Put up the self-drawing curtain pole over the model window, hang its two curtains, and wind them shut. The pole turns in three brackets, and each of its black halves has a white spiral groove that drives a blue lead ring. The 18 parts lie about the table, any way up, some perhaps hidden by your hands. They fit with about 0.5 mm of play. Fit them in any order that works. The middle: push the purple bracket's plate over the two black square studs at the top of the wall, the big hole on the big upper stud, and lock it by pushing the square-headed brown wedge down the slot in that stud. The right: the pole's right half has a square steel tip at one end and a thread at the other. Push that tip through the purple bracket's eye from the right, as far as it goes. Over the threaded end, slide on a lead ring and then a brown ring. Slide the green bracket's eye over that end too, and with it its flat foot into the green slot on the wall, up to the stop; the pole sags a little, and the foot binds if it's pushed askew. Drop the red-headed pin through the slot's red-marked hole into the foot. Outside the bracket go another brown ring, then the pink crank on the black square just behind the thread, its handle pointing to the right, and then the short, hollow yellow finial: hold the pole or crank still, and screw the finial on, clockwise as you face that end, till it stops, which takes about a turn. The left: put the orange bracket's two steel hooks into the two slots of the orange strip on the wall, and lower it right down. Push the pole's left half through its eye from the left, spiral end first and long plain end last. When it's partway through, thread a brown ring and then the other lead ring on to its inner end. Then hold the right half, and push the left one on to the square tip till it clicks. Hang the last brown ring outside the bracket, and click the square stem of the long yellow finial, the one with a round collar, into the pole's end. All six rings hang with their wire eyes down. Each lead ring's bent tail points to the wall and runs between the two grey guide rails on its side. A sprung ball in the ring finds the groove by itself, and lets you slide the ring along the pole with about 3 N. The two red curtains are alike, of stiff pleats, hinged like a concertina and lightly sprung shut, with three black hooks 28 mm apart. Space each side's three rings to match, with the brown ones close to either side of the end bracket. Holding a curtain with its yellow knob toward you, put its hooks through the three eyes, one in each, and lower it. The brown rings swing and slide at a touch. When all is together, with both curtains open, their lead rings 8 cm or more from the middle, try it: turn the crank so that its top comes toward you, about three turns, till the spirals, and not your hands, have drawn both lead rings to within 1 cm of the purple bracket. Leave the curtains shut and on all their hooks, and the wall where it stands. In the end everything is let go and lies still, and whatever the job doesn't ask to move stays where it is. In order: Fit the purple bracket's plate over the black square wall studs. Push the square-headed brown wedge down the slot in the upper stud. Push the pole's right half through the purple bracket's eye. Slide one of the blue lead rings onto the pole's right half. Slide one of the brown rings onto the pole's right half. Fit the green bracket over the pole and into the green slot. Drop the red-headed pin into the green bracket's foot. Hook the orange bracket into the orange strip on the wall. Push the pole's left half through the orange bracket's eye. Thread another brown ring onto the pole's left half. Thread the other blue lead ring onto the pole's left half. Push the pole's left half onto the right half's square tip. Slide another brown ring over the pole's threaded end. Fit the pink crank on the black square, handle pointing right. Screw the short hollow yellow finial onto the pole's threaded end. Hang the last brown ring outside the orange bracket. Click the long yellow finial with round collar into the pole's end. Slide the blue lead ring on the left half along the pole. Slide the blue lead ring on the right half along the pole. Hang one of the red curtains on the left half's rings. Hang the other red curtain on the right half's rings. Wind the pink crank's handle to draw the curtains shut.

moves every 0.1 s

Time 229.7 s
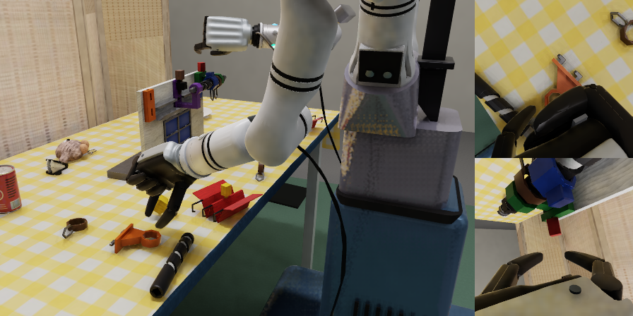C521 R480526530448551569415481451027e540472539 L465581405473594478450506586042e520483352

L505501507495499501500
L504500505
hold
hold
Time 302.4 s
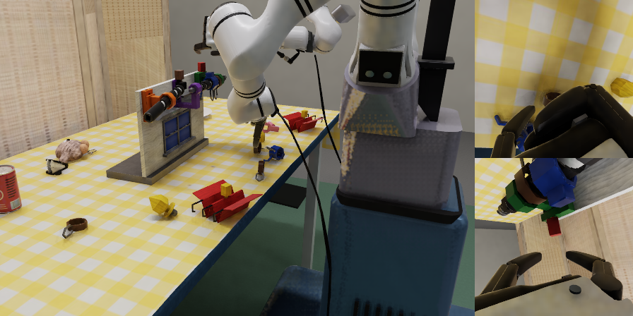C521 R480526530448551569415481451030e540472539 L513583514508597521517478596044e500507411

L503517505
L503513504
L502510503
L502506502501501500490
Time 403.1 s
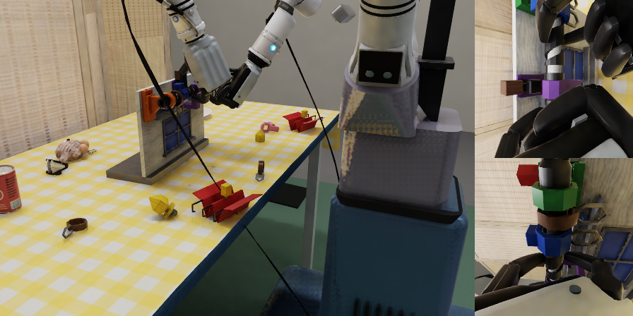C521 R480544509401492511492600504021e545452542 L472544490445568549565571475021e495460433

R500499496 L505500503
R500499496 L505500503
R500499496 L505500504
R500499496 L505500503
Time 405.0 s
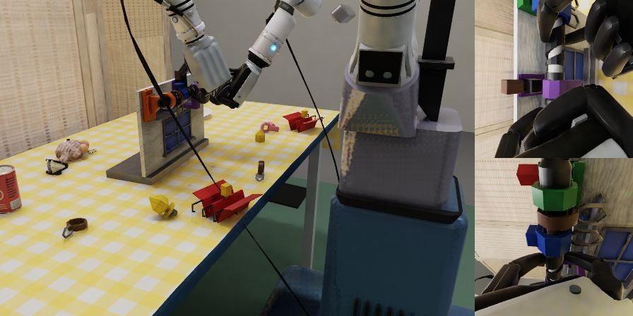C521 R480544509401491511492600504021e545452543 L472544490445567550566572476021e495460431

L502501496
L502501497
L502501497
L502501497
L502501497
L502501497
L502501497
L502501497
L502501497
R500500499499500500514 L501501498500500499514
R500500499499500500507 L501501499501500500508
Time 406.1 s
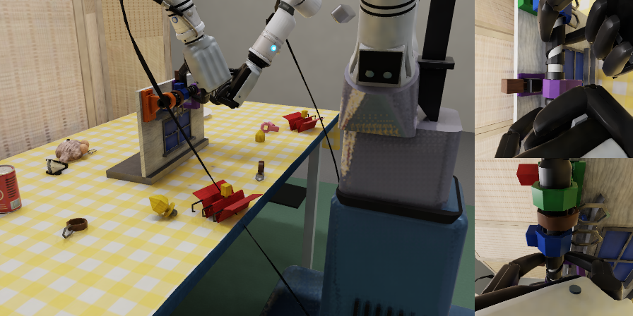C521 R480544509401491510491600503021e545452543 L472544490445567551566572477021e494459430

R502500498500500500523 L502499498501500500525
R504500498500500500521 L503498497500500500522
R502500503500501500511 L499498500500499501512
R499500508 L495497503501499502505
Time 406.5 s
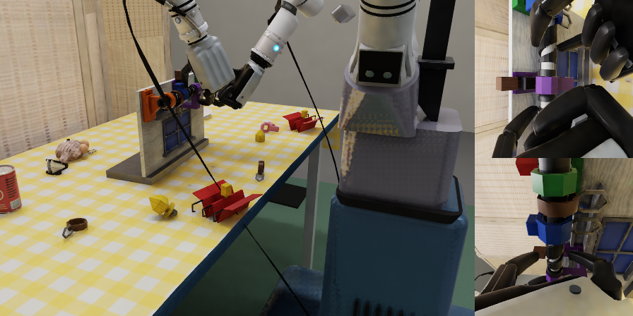C521 R481544507401491508492600502036e545453543 L474544488446568550567570476038e494458429

R499500508 L494497503
R499499508 L494498503
R498499508 L494498503
R498499508 L494498503
R498500508 L494498503
R498500508 L494498503
R498500508 L494498503
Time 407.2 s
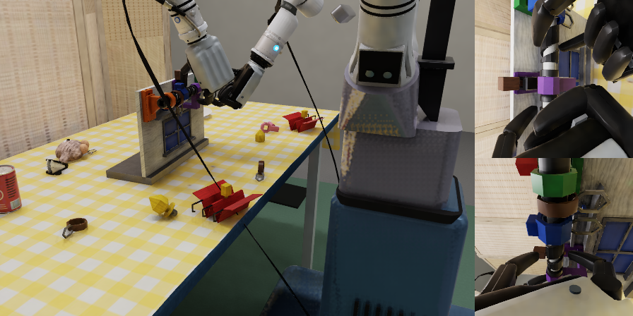C521 R481544507401491508492600502036e545453543 L474544489446567550566571476038e494458429

R499500508 L496499502
R499500508 L498499501
R499500507
R499500506
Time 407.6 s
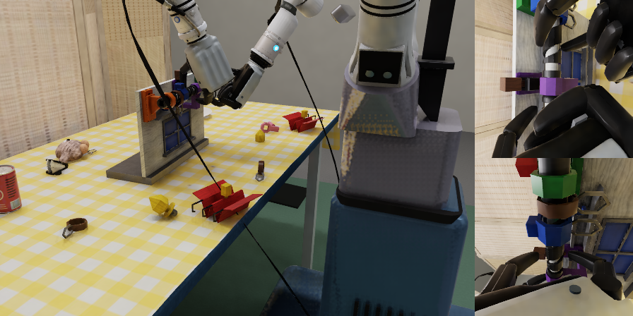C521 R481544507401491508491600502036e545453543 L473544489445567551566572477038e494458429

R499500506
R499500506
R499500506
R499500506
R500500504
R500500503
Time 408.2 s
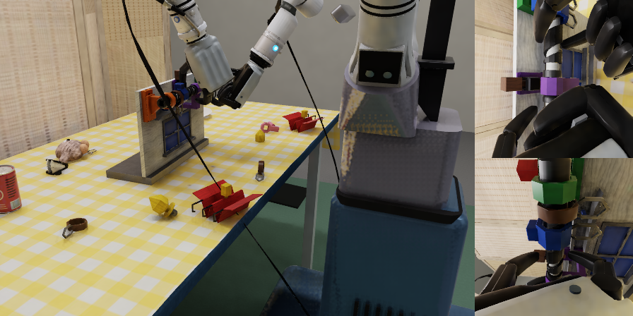C521 R481544508401491510491600503036e545453543 L473544489445567551566572477038e494457428

hold
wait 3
R506500501 L503496497
R512501500 L506492494
R514501497 L507490493
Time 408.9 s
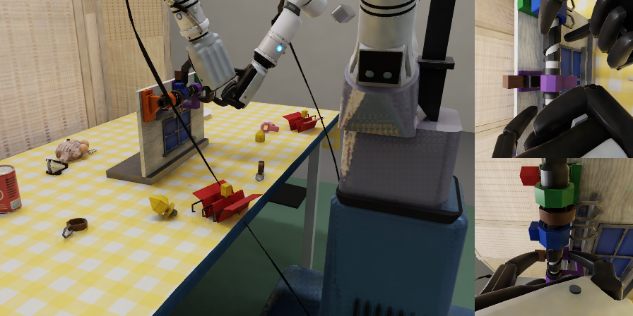C521 R484544509401491511491600503036e546453544 L475542487445567550566572476038e494455426

R512500496 L506490494
R510501496 L505492496
R508501497 L504494497
R508501497 L505494497
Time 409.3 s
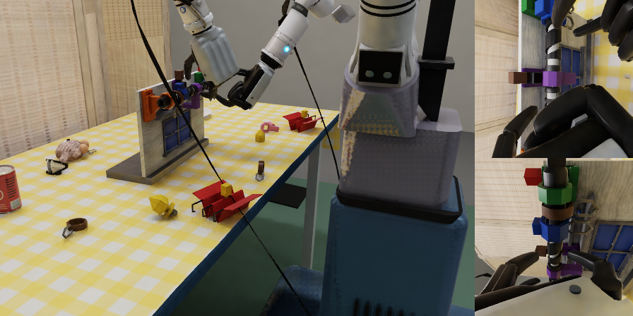C521 R488544508401491510491600503036e546455545 L477539485445567550565572476038e494451423

R508501497 L505494497
R508501497 L504495497
R507501497 L503495497
R504500497 L502497498
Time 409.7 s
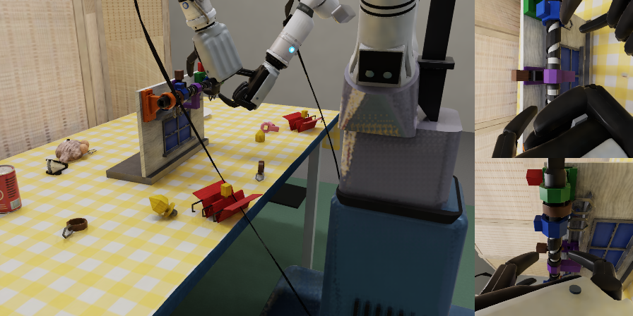C521 R490545508401491510491600503036e546456545 L478537484445566550565572476038e494448421

R501500498
R500500498
R500500498
R500500498
R500500498
R500500498
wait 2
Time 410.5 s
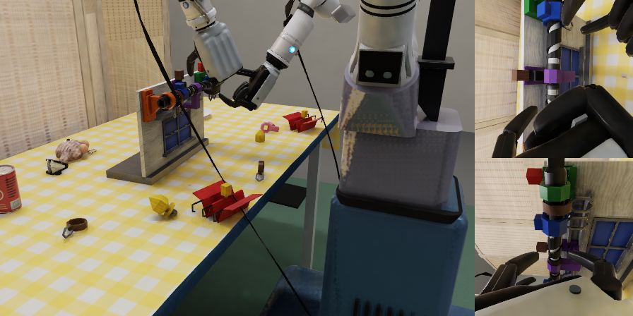C521 R490545508401491510491600503036e546456545 L478537484445567551566572477038e494448420

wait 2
R505509497496503496500 L500486494
R509518494492507493500 L501473488
R509519494492506493500 L500472487
R509518494492506493505 L501472486
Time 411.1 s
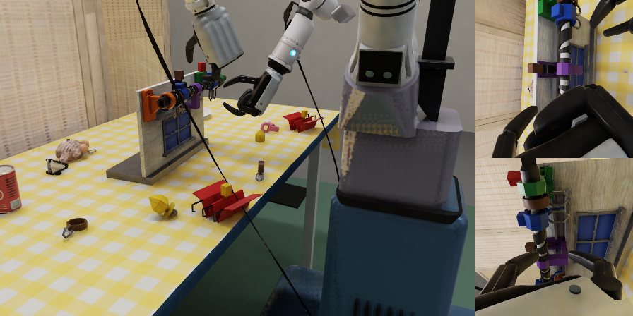C521 R493551506402501518499600494037e545459545 L479528480445566551566572477038e496443416

R511520494491508493505 L502469484
R510518493491506494500 L501472486
R512519493491507492500 L500486493e501497491
R514523492489510490500 L501496498e498503496
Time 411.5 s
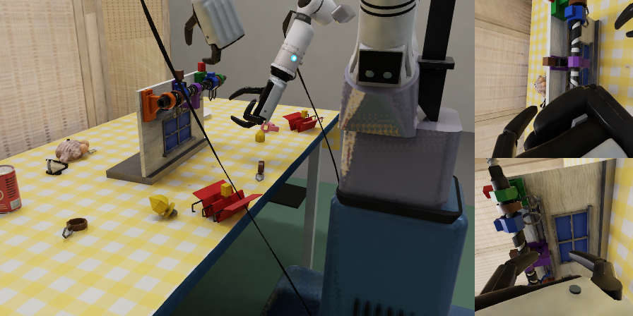C521 R498559503405514528509598480038e545463547 L479519476445566551566572478038e497438412

R516524489488511489500
R517523489488511489500
R518520488488511490505
R519519489488511490505
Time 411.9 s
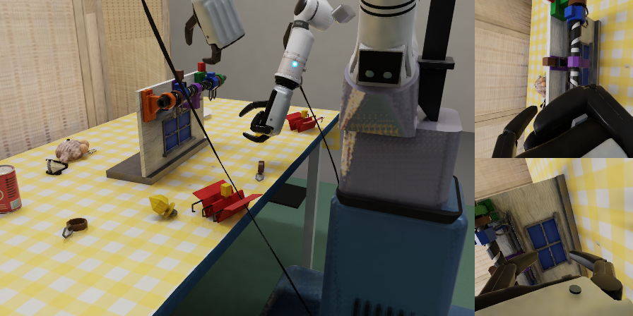C521 R505568499414534539518590461039e546469548 L479519476445566551566572477038e497439412

R519517489488511490505
R519515489488511489500
R519513488488511490500e504506504
R519512488488511490500
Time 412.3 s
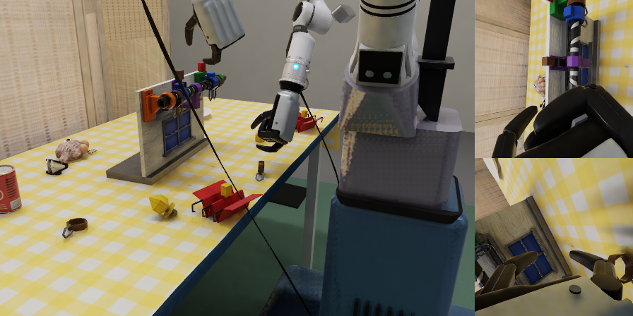C521 R513574494428553544522579442041e548473551 L479519476445566551566572477038e497439412

R518510489488509491500
R516509490487511491500
R513507488486511491500
R510506487486510492500
